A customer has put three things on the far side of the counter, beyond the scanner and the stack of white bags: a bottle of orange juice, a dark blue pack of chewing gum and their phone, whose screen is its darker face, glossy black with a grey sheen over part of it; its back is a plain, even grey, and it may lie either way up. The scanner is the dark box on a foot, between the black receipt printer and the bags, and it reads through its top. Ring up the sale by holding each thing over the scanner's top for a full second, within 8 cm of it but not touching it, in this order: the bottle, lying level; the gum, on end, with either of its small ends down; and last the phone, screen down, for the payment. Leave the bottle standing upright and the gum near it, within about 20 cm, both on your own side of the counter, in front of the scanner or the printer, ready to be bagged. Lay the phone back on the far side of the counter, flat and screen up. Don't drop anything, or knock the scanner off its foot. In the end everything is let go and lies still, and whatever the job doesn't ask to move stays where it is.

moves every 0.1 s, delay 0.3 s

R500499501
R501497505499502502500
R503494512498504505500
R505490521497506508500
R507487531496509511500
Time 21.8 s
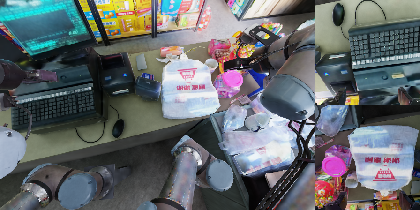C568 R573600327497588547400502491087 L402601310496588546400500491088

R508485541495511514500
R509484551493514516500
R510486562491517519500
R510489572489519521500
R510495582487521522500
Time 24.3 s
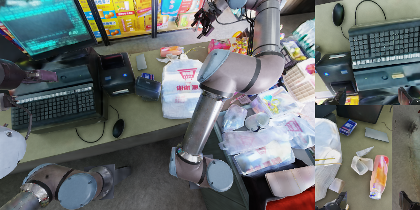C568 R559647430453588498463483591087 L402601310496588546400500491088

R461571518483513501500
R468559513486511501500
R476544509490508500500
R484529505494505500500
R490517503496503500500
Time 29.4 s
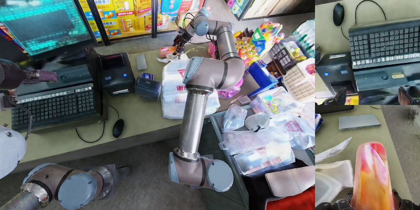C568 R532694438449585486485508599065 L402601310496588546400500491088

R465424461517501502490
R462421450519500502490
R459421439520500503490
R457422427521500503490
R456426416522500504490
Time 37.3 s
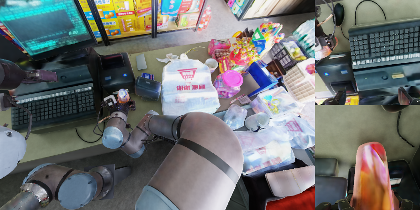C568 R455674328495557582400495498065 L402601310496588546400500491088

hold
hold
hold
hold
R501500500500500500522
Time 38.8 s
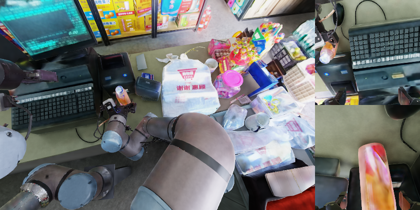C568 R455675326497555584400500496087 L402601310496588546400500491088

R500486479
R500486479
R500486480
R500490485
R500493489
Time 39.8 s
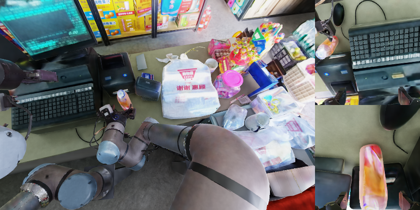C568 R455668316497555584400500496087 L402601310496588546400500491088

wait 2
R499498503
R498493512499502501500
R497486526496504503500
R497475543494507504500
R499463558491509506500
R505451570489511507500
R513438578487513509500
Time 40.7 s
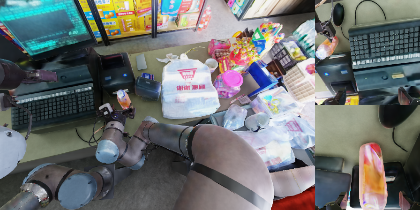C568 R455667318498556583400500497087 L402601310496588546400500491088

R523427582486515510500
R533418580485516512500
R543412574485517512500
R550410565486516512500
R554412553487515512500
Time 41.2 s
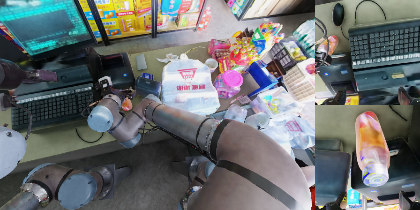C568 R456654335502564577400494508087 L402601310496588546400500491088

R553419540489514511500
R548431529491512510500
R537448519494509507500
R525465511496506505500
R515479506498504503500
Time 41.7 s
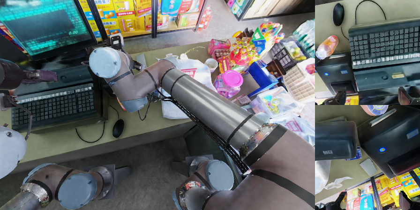C568 R469629356505575566405484525087 L402601310496588546400500491088

R508489504
R504494503
R502497502
R501498502
hold
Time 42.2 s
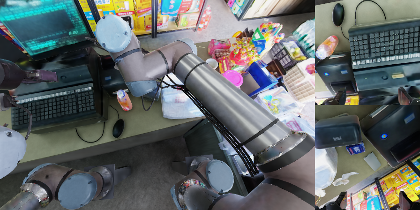C568 R477616360506579561408480534087 L402601310496588546400500491088

hold
hold
hold
hold
hold
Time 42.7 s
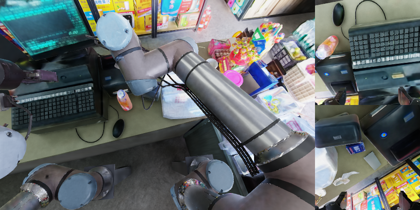C568 R478615360506579561408480534087 L402601310496588546400500491088

R499504501499501501500
R499513505497504503500
R498527512493509507500
R498543519488516512500
R498559526483523516500
R500574531479531520500
R502586533476537522500
R504595534473543523500
R507600532471548523500
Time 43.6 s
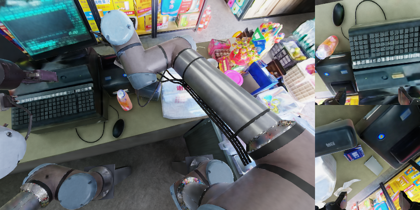C568 R477624365505584554415475547087 L402601310496588546400500491088

R509602530469551522500
R511599526469553520500
R512594522469552518500
R512585518471550515500
R512574514474545512500
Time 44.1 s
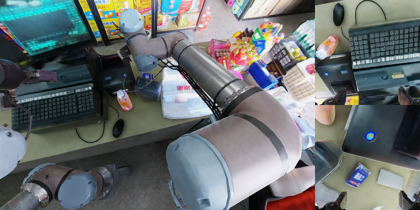C568 R479652375501596526451478584087 L402601310496588546400500491088

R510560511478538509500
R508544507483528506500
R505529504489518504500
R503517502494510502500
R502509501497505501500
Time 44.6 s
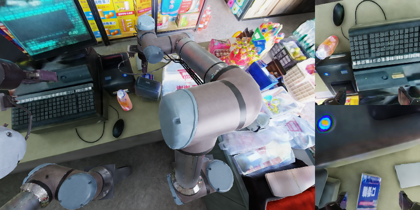C568 R482675380493600501496499600087 L402601310496588546400500491088

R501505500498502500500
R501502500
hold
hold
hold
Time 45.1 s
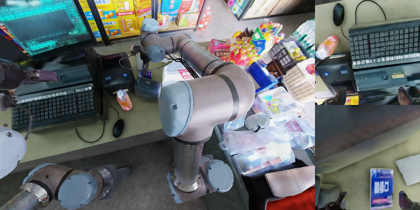C568 R483682381489599494511507599087 L402601310496588546400500491088

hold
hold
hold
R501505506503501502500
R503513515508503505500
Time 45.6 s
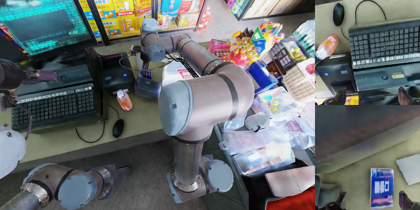C568 R483682381490599493511508599087 L402601310496588546400500491088

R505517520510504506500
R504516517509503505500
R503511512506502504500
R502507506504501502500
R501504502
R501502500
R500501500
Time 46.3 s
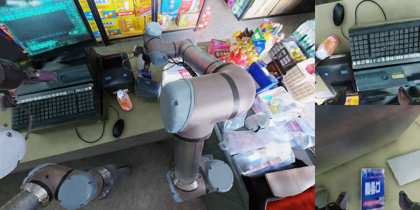C568 R484686386485599501514501599087 L402601310496588546400500491088

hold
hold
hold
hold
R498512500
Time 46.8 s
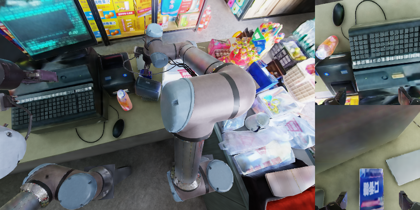C568 R484687386484599502514500599087 L402601310496588546400500491088

R493537501
R491550501
R492547500
R494534499
R496521499
R498512499
R498507499
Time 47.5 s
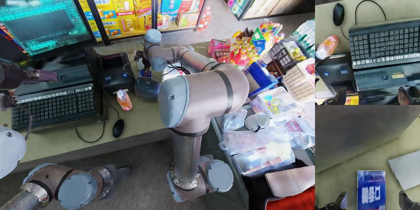C568 R483695387484599503514500599087 L402601310496588546400500491088

R499504499
R499503499
hold
hold
hold
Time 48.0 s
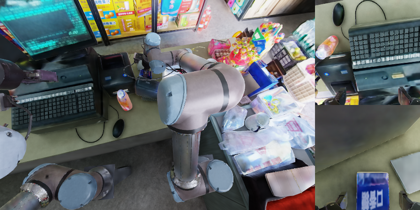C568 R482699386484599503514500599087 L402601310496588546400500491088

hold
hold
R500499500500500500460
R500499500500500500460
R500499500500500500460
hold
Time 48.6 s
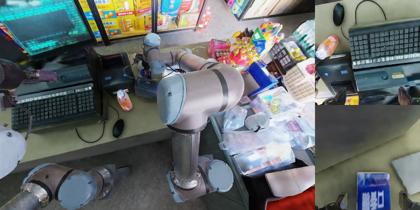C568 R482699386484599502514500599087 L402601310496588546400500491088

R500499500500500500460
R500499501500500500460
R500499501500500500460
R500499501500500500460
R500498501501499500460
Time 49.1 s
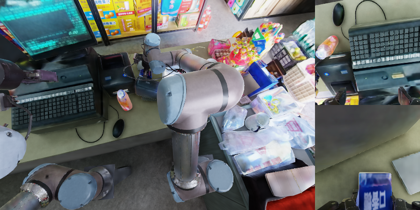C568 R482699386484599502514500599050 L402601310496588546400500491088

R500495501504496499490
R501491502508491498490
R501485503513484496490
R502479503518478494490
R502471504523473491490
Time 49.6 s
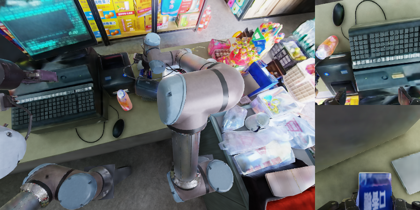C568 R482699386484599503513499599050 L402601310496588546400500491088

R503463503527469488490
R504455502530465485490
R505447500533463482490
R506440497534462479490
R507434493535462476490
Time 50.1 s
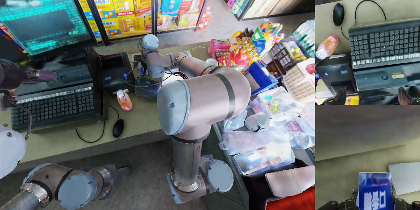C568 R483692388489597519489479597050 L402601310496588546400500491088

R509429488536464474490
R511426483535466472490
R513424478534469471490
R515425474533472471490
R516428471531476471490
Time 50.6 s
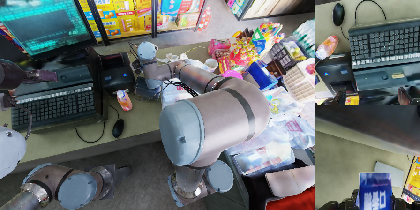C568 R484673387495587550447455572050 L402601310496588546400500491088

R517432469528480473490
R517439469524484475490
R516448470521488478490
R514458474516491482490
R510470480512494487490
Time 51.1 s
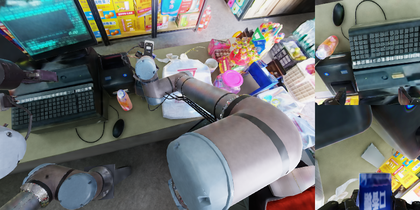C568 R489651380500566576418457537050 L402601310496588546400500491088

R507482487507496492490
R504490492504498495490
R502496496502499497490
R501499497
hold
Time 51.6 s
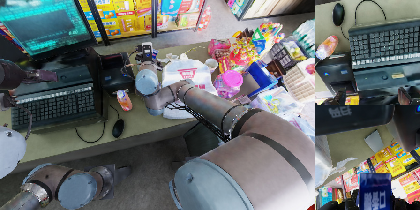C568 R492639373503552585409467523050 L402601310496588546400500491088

hold
hold
hold
hold
hold
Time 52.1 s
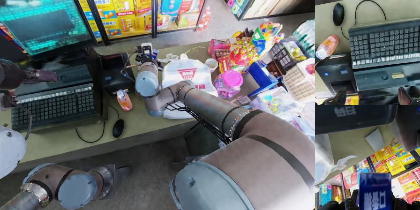C568 R493638373503551586408468522050 L402601310496588546400500491088

hold
R499500500501499500490
R497500496503498497490
R493499490507497493490
R490500482511496488490
R489500474514495484490
R489499465517495481490
R490499456519496479490
R493499450519497479490
R497499446518498480490
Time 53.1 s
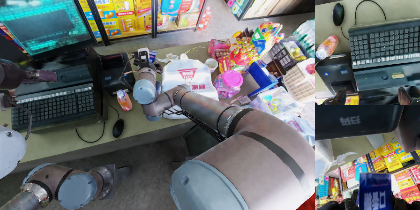C568 R491638369504543590405475516050 L402601310496588546400500491088

R501499447516499482490
R504500453513500485490
R504500463510500489490
R504501476506500493490
R502501486503500496490
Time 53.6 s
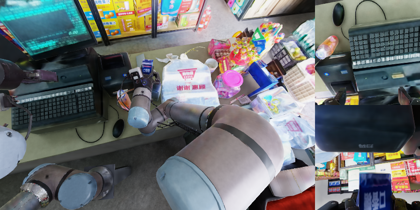C568 R489637354508524597401493510050 L402601310496588546400500491088

R501501493
R501501497
hold
hold
hold
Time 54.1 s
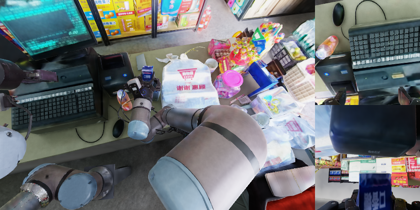C568 R490637347509517598400499509050 L402601310496588546400500491088

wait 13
R499499499500500499490
R498498498498499497490
R496497496495497494490
R495496492492495491490
R494496488488493487490
R494497482484491484490
R496499476482490482490
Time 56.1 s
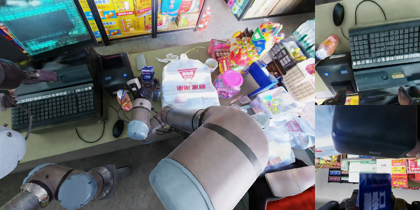C568 R489637347509518598400502509050 L402601310496588546400500491088

R498502469479489480490
R502506463478488480490
R506510458477487480490
R509514454477487480490
R512517451478487481490
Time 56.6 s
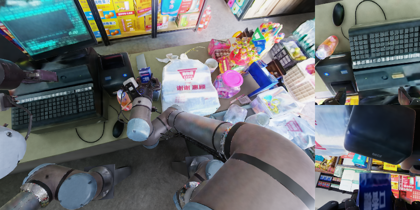C568 R488636341505533594402519498050 L402601310496588546400500491088

R514518451479488483490
R514518454481490485490
R513516460485491488490
R511513469489494491490
R507509479493496494490
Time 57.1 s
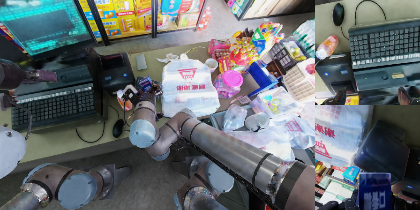C568 R491640328502553585409535480050 L402601310496588546400500491088

R504505487496497497490
R502503493497498498490
R501502496
R501501498
hold
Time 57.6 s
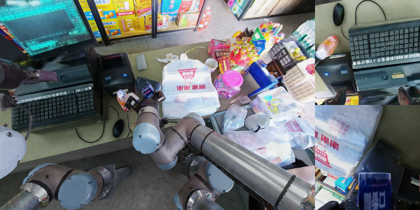C568 R493643320502562579414540470050 L402601310496588546400500491088

hold
hold
hold
hold
R498505501499499499490
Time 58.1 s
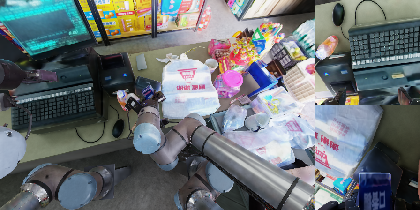C568 R494644319501563578414541469050 L402601310496588546400500491088

R492519502493496495490
R485541502484492489490
R479565501473487484490
R475586496463482479490
R475602487455478478490
R477609477448476478490
R482608466445476481490
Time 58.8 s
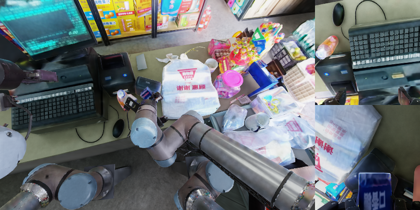C568 R491652320502571570420543459050 L402601310496588546400500491088

R486600458444478484490
R491585455448481488490
R494567457455485492490
R496547466466490495490
R497529477477494497490
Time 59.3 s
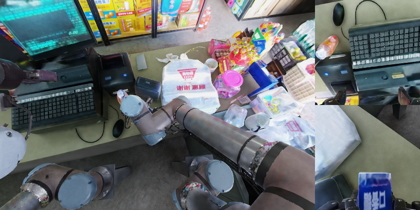C568 R484684313509596526443527423050 L402601310496588546400500491088

R498516487487496498490
R499508494493498499490
R499504497497499500490
R499502499
hold
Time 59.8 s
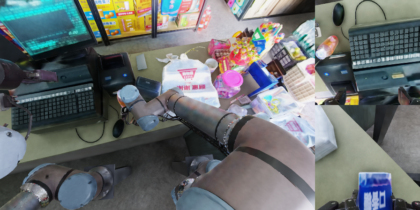C568 R483697303514599495452502412050 L402601310496588546400500491088

hold
hold
R500500501500500500537
R500499501500500500537
R500499501500500500537
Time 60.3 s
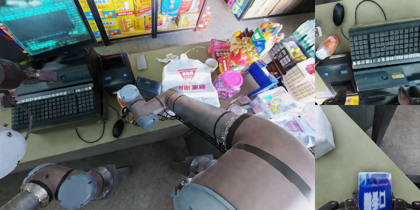C568 R483698302514599492453500412050 L402601310496588546400500491088

R500500501500500500537
R499494500500500500534
R498488501500500500517
R498483501
R497478501
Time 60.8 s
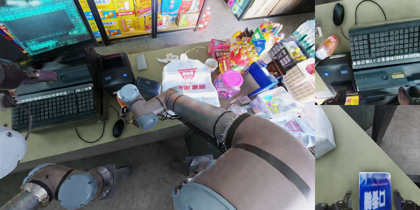C568 R483698303514599492453500412078 L402601310496588546400500491088

R496476501
R497481501
R497486500
R498492500
R499495499
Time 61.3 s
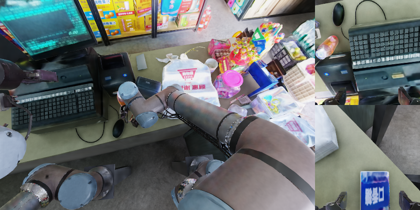C568 R483694303514599492453500412087 L402601310496588546400500491088

R499497499
R499498499
hold
hold
hold
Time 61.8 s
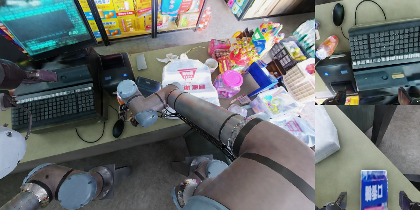C568 R482691303514599492453500412087 L402601310496588546400500491088

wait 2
R500493502
R499472508
R500443513500502499500
R502414516
R506393515499503499500
R510388510499503499500
R511404505
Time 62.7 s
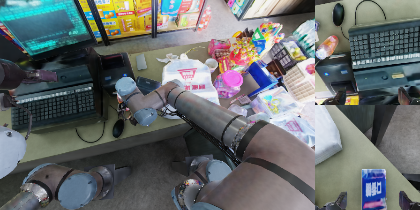C568 R482685305514599492453500412087 L402601310496588546400500491088

R509432501
R507459500
R504478500
R503490501
R502495501
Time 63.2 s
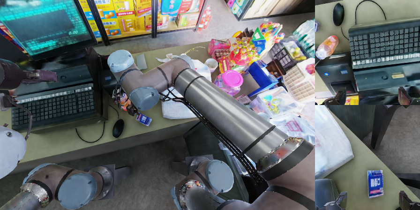C568 R483658307515599491450500413087 L402601310496588546400500491088

R501498501
hold
hold
hold
hold
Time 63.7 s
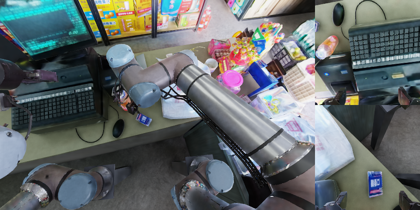C568 R484652307515598491450500413087 L402601310496588546400500491088

R499500504500501500500
R495498515500503500500
R490496533500507500500
R484494554500512500500
R479493576500517501500
R477495597500521501500
R477499615500525500500
R480506630500527500500
